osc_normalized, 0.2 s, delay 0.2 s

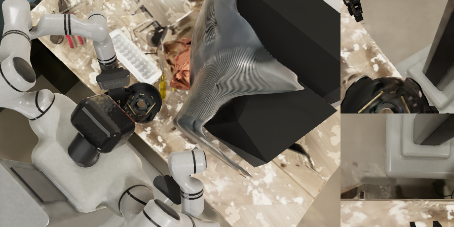R 155 -166 97, 0 6 -100, -5 100 6, 31. L 156 119 78, -33 -46 -82, -82 57 1, 3. Camera 75 -197 1345, 14 14 -98, 69 -72 0

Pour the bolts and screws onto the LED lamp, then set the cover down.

[0.000, 0.000, 0.000, 0.000, 0.000, 0.000, -0.01, 0.116, 0.142, 0.019, 0.055, 0.004, 0.136, 1.00]
